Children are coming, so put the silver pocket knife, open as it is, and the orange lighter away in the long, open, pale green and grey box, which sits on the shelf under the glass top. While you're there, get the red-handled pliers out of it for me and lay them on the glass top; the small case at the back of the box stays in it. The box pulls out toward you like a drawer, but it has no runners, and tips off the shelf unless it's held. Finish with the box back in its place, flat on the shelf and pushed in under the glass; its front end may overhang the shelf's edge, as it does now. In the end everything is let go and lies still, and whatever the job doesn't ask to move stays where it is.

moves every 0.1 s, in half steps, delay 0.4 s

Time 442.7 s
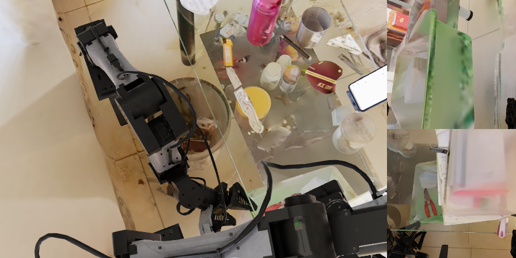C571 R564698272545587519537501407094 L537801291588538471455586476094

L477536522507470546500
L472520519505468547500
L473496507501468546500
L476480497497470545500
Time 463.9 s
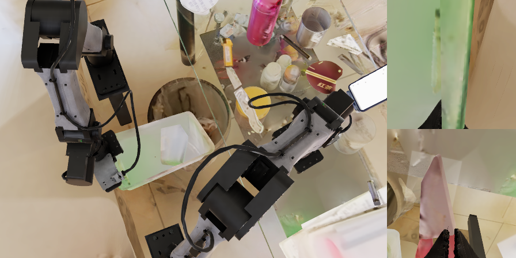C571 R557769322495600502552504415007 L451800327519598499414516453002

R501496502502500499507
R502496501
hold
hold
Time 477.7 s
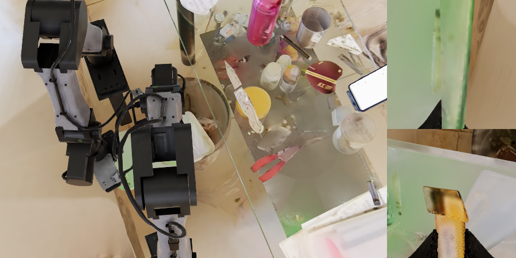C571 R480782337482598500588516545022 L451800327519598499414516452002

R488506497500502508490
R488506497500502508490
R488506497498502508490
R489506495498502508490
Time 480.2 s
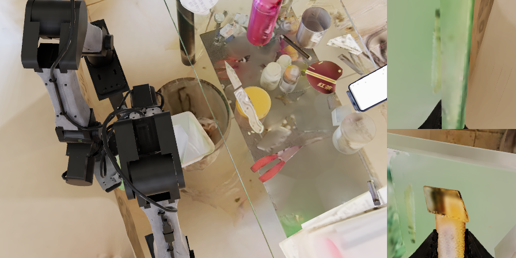C571 R469797331479598500588519544021 L451800327519598499414516452002

R498518499
R498518499
R500512500
R499504502
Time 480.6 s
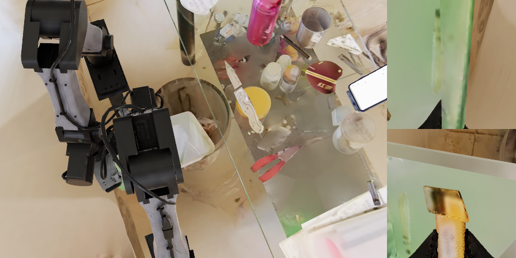C571 R469800332478598501588519544021 L451800327519598499414516452002

hold
hold
hold
hold
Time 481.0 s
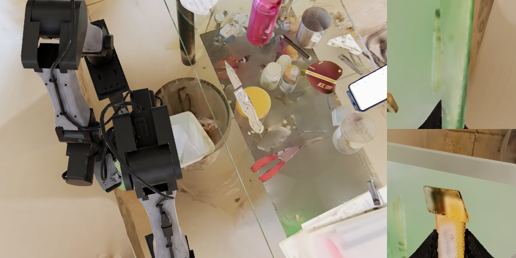C571 R469802332478598501588519544021 L451800327519598499414516452002

R502500499501500498514
R502500499501500498508
R502500499501500498506
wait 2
R503500503
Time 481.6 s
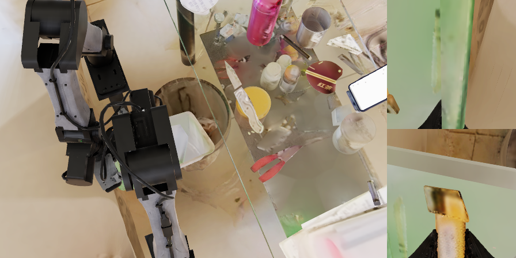C571 R468802332478598501588519544031 L451800327519598499414516452002

R503500503
hold
hold
hold
hold
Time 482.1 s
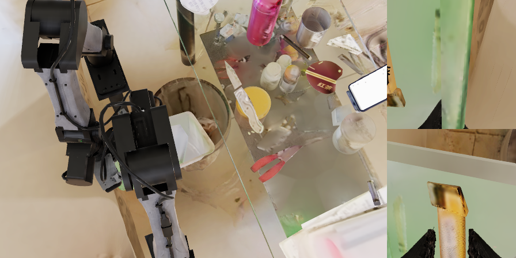C571 R468802332479598501588519544029 L451800327519598499414516452002

R501482502
R503466503
R509436505
R514406510
R527382516
R540372520
R563376519497498497500
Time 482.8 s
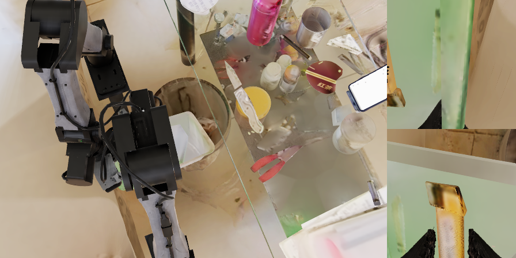C571 R469801332479598501588518544029 L451800327519598499414516452002

R578384512495496494500
R597394512495496490507
R609400511496494486507
R604414509496494484508
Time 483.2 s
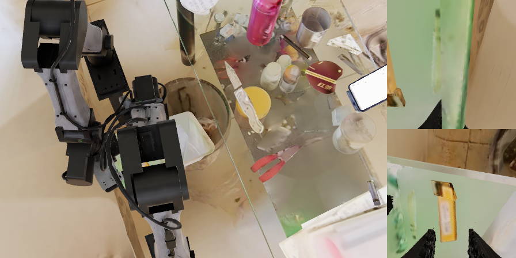C571 R473784337479598506589517542029 L451800327519598499414516452002

R594426507498492485500
R582434503498492487500
R559446498498492491500
R561454505498492493500
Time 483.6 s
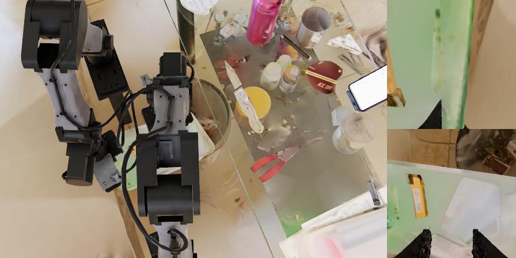C571 R487773343483598507591513540036 L451800327519598499414516452002

R569462508498492493500
R583464516498494493500
R566480509495494494500
R563494506492494498507
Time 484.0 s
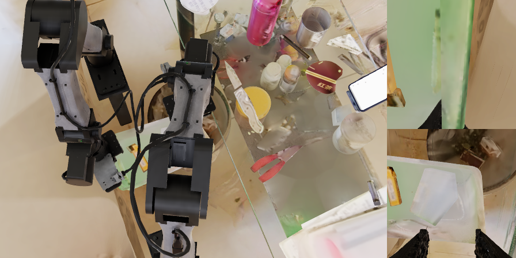C571 R500765346489599508591507540039 L451800327519598499414516452002

R565500505490492497507
R579498515492494498500
R566496509494494498500
R559496505494494498500
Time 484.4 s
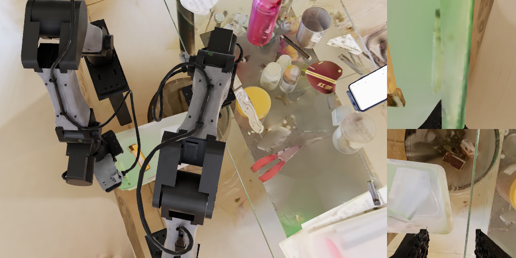C571 R511761350493599511592502540042 L451800327519598499414516452002

R551496503494492500500
R550498506494494500500
R549498504494494500500
R540500497492494500500
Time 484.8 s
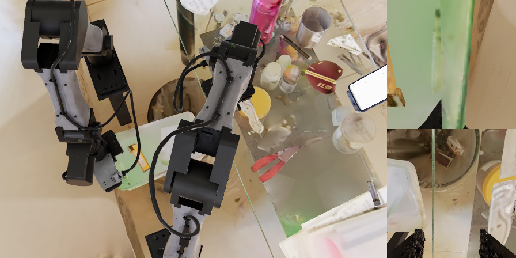C571 R521761354495599511592501539046 L451800327519598499414516452002

R530498496491494502500
R524498495493496502505
R523500492493496502505
R521500492493496502500
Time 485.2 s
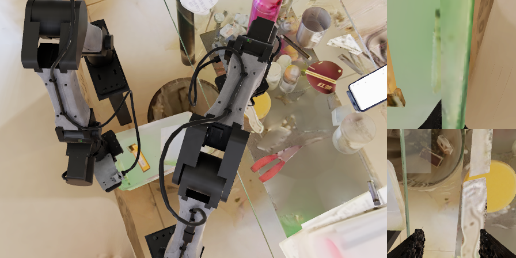C571 R529761357496599511592499540046 L451800327519598499414516452002

R523500494493496502500
R523500494493496502500
R519500491493496502500
R514500489493498502500
